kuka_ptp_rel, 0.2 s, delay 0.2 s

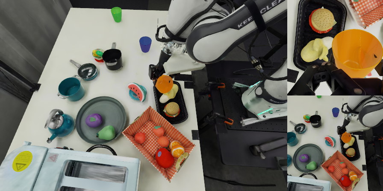R joints -2 -2 -3 -143 20 145 50, 489 -7 202, 11 19 -98, 93 33 16, 66. Camera 551 340 746, 2 -45 -89, -100 -5 0

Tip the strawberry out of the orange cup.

PTP_REL {A1 -3.35, A2 3.89, A3 -1.67, A4 3.31, A5 4.29, A6 -5.15, A7 -5.30}
GRIP(27.3)
